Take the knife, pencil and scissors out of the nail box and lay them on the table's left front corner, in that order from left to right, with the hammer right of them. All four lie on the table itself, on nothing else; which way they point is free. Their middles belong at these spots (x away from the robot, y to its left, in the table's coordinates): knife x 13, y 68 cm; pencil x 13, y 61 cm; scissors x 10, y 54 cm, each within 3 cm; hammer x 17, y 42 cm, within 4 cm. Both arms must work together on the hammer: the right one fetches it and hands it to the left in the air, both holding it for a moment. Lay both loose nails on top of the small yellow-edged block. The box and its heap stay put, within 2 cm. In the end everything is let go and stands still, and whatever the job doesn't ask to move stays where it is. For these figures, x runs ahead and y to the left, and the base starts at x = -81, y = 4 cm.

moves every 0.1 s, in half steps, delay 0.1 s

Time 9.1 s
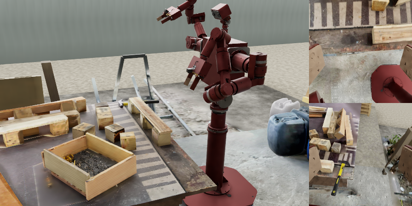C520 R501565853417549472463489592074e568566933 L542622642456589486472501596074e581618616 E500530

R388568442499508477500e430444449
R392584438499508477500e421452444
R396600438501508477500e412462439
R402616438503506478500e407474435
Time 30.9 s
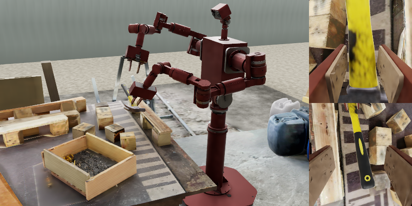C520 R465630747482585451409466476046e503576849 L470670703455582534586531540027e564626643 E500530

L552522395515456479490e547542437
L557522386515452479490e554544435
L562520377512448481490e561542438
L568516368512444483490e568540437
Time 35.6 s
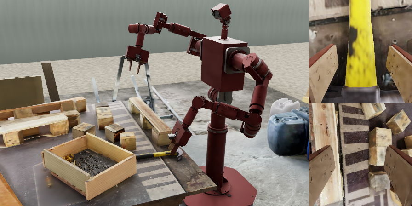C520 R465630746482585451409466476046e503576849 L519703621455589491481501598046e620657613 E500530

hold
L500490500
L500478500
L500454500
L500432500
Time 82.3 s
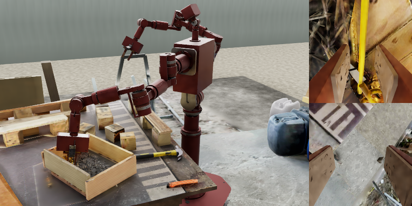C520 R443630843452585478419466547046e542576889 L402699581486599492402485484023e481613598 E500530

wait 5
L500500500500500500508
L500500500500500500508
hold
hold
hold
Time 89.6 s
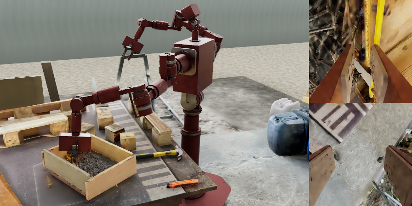C520 R444630844452585478419466548046e543576889 L406698579491599490402490485014e481613598 E500530

L495500503497500495500
L495500503497502495500
L495500503
L493500504498500496500
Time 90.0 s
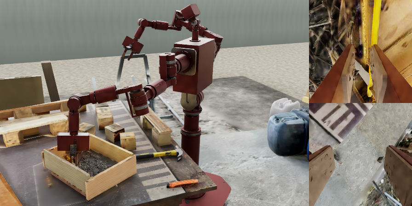C520 R444630844452585478419466548046e543576889 L405698580494599488401493486013e478613599 E500530

L495500503498500496500
L495500503496502497500
L496500502
L496500502498500496500
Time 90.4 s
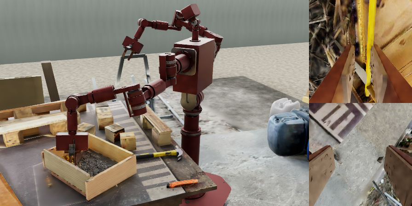C520 R444630844452585478419466548046e543576889 L404698581496599486401495487013e475613601 E500530

hold
L496500502
L496500502498500496500
L495500503
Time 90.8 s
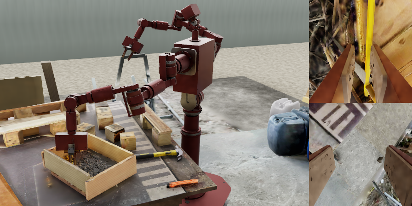C520 R444630843452585478419466548046e543576889 L404698581499599485401497486013e474613602 E500530

L495500503499502498500
L496500502498502496500
L496500502
L496500502
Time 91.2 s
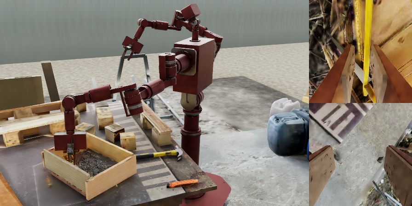C520 R444630843452585478419466548046e543576889 L403698581501599484401499487013e471614603 E500530

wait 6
L498500501
L496500500
L496500500
L496502500
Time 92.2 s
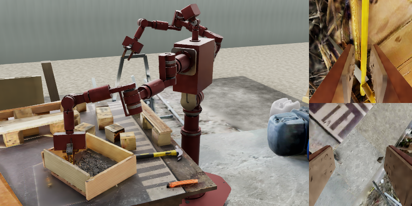C520 R444630843452585478419466548046e543576889 L402698581501599484401499487013e470614604 E500530

L496502500
L497502499
L498504501
L498504501
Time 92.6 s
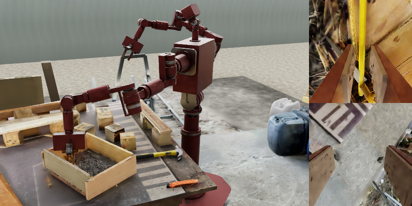C520 R444630843452585478419466548046e543576889 L401699581501599484401499487013e470614604 E500530

L500504500
L500504500
L500504500
L500504500
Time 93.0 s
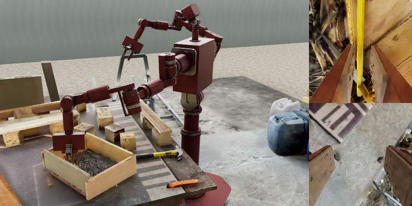C520 R444630843452585478419466548046e543576889 L401699581501599484401499487013e469614604 E500530

L500504500
L500504500
L500504500
L500504500
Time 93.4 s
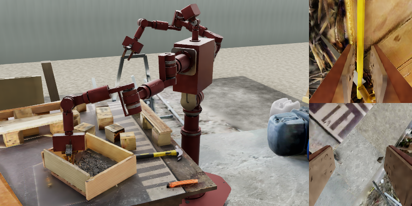C520 R444630843452585478419466548046e543576889 L401700581501599484401499487013e469614605 E500530

L500504500
L500504500
L500504500
L500504500
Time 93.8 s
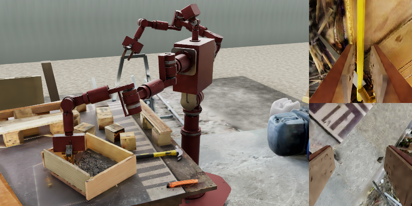C520 R444630843452585478419466548046e543576889 L401701581501599484401499487013e469614605 E500530

L501504502
L500504500
L500500500
L500500500
L499500498
L500498500
L501496502
hold
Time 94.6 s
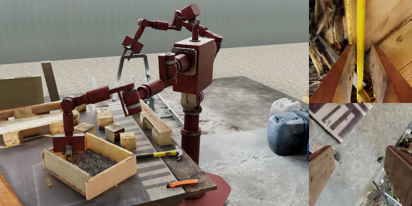C520 R444630843452585478419466548046e543576889 L401701581501599484401499487013e469614605 E500530

hold
hold
hold
L500500500500500500487
L500500500500500500487
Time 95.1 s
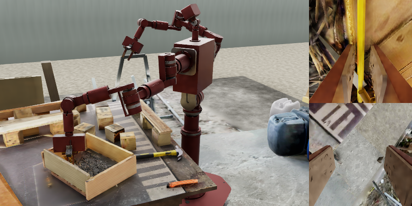C520 R444630843452585478419466548046e543576889 L401701581501599484401499487005e469614605 E500530

hold
hold
hold
L500496500
L501492502
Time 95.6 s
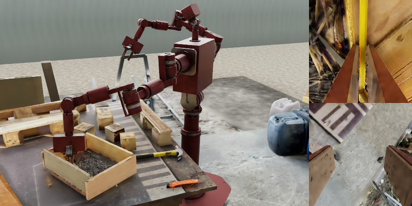C520 R444630843452585478419466548046e543576889 L401701582501599484401499487005e469614605 E500530

L499486503
L498482501
L498490501
hold
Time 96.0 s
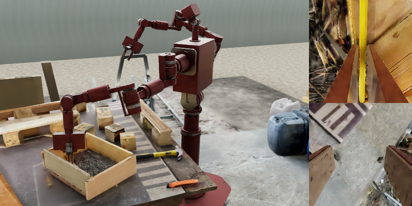C520 R444630843452585478419466548046e543576889 L401698582501599484401499487005e470614604 E500530

hold
hold
L500480500
L501460502
L502448504
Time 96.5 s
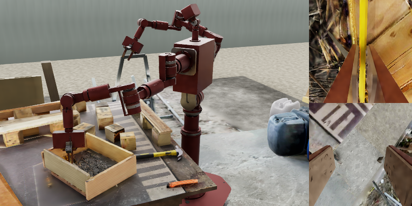C520 R444630843452585478419466548046e543576889 L401694582501599484401499488005e470613604 E500530

L502444504
L505434504
L504422507
L505418509
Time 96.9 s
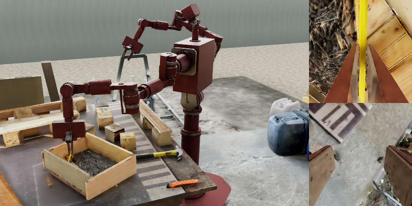C520 R444630843452585478419466548046e543576889 L402680583501599484401499487005e472612603 E500530

L506418511
L507418512
L508420511
L504452507
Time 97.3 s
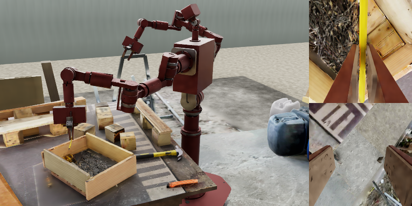C520 R444630843452585478419466548046e543576889 L405663585502599485401500486005e471611603 E500530

L498488501
hold
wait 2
L509500495500496500496e507502496
L533500481503486501496e524508485
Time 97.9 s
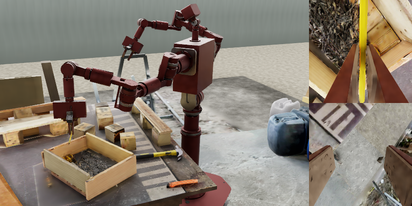C520 R444630843452585478419466548046e543576889 L404661586501599485401499486005e473612602 E500530

L566502463504470500496e549516472
L602504444504456500496e573524463
L629506436507446501496e596532458
L657508432507436501496e617538460
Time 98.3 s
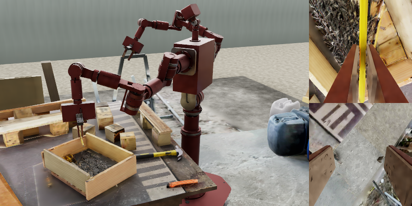C520 R444630844452585479419466548046e543576889 L423661576504599490410499457005e486616597 E500530

L679508436504428500496e632544468
L695510446504424498496e641548479
L703510460502422499496e644550494
L704512475501422497496e643550510
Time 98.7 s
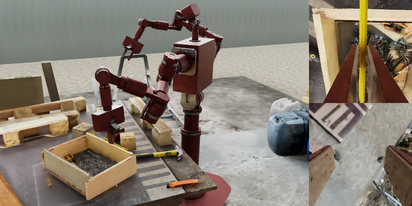C520 R444630844452585478419466548046e543576889 L464663565509599496448501415005e513625593 E500530

L699512491500424496496e637546522
L684510506497428495496e623542532
L663510518497436495496e607536539
L630508524497450495496e585528536
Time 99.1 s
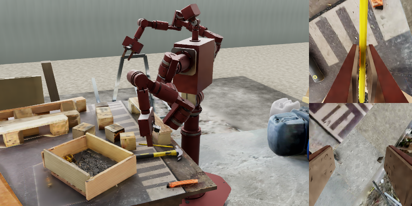C520 R444630843452585478419466548046e543576889 L503665566514599500499500400005e539633597 E500530

L600506522497462495496e562520533
L558502515498478496496e535512520
L522500507500492500496e513506507
hold
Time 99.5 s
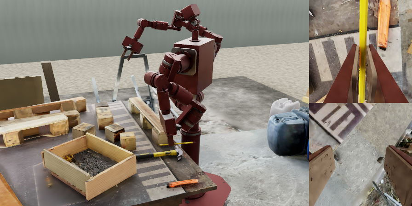C520 R443630843452585478419466547046e542576889 L518665569516599502518499402005e550637602 E500530

hold
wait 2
L501516497e503508505
L502558490500496500496e509528518
L502608487498494501496e516550535
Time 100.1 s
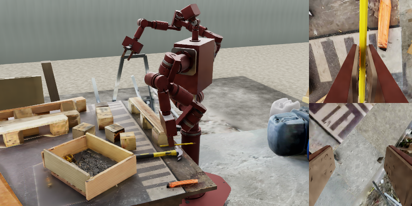C520 R443630843452585478419466547046e542576889 L518671568516599502519499402005e551641605 E500530

L503644494e519566549
L500652504500500500496e514568552
L496638514502504499496e507562548
L495590516e502540533
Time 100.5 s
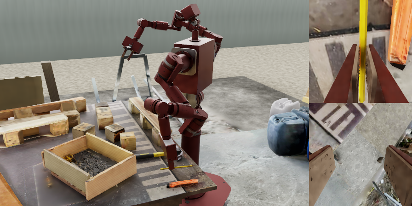C520 R443630843452585478419466547046e542576889 L518701568516599501519498402005e553651613 E500530

L497536508e500516513
L501508502
hold
hold
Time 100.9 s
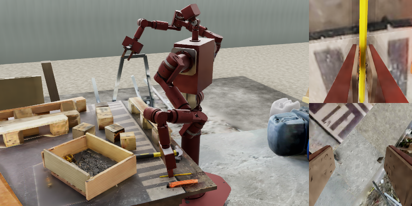C520 R444630843452585478419466547046e542576889 L518706569516599501518499402005e553656616 E500530

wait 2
L500502500
L500504500
L498504501
L498504501e480524508
L500504500e476528510
L498506501
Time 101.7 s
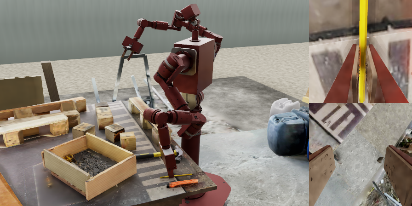C520 R444630843452585478419466547046e542576889 L518707569516599502518499402005e552658617 E500530

L498504501
L500502500
L500504500e483516507
L500504500e481520508
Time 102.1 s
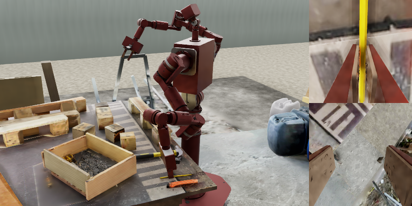C520 R443630843452585478419466547046e543576889 L518707569516599501518498402005e550660618 E500530

L500500500
L500500500
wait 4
L500500500500500500514
L500500500500500500512
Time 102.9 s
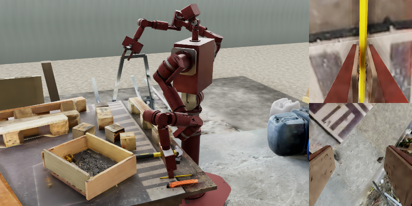C520 R444630843452585478419466547046e543576889 L518707569516599501518498402013e549662619 E500530

hold
hold
hold
hold
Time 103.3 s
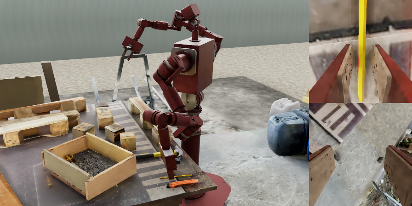C520 R444630843452585478419466547046e543576889 L518707569516599501518498402017e548661619 E500530

L500488500
L500476500
L500458500e483498489
L500444500e478496484
L497430499500500500540
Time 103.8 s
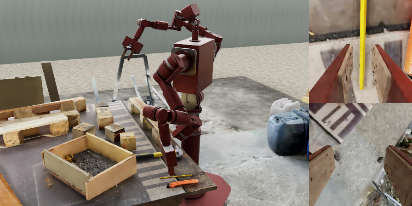C520 R444630843452585478419466547046e543576889 L518700569516599502519499402017e547660616 E500530

L499418498500500500540
L499416498500500500527
L499414498500502500511
L499414498
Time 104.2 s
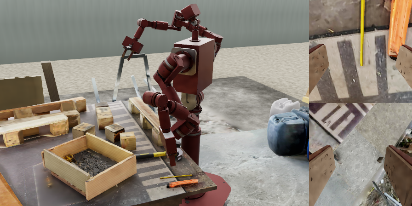C520 R444630843452585478419466547046e543576889 L518682569515599502518499402068e543654610 E500530

L500414500
L498450501
L499486498
hold
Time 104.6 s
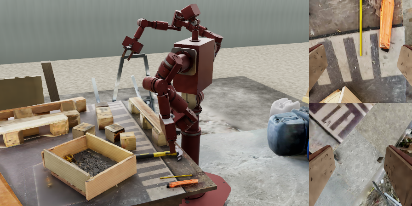C520 R444630843452585478419466547046e543576889 L517671569516599502517499402068e540648605 E500530

hold
hold
L486498496498502501500e494496497
L453494484499512503500e478484484
L409486473500524504500e456468469
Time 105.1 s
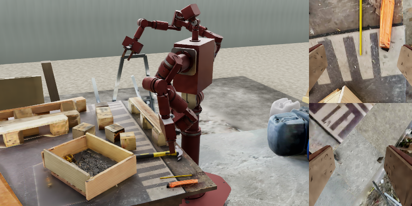C520 R443630843452585478419466547046e542576889 L514671567514599501515499401068e537646603 E500530

L366478469499534507500e434450460
L329476475500540509500e414438457
L306476491502544508500e396430462
L287480512501548506500e379422471
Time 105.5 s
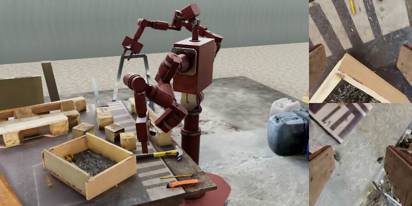C520 R443630843452585478419466547046e542576889 L479666562508600499486500401068e520635596 E500530

L279486535503546505500e368422485
L280494559505544504500e360424501
L292504577505540504500e361430519
L312512589502536504500e368442533
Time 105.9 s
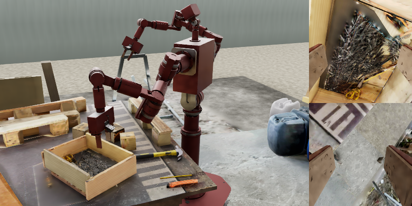C520 R443630843452585478419466547046e542576889 L433665573503600500455501411068e494620595 E500530

L335518595502530504500e381452544
L364522589502524504500e399464548
L392522577499518503500e419474547
L422518562499514503500e439484539
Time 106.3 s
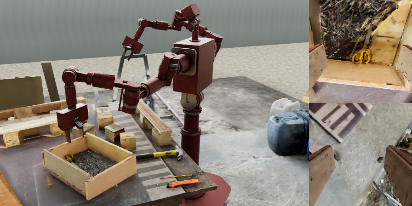C520 R444630844452585478419466548046e543576889 L402669592501600500439500420068e472611603 E500530

L456514537500508500500e466492525
L487506514e487496509
hold
hold
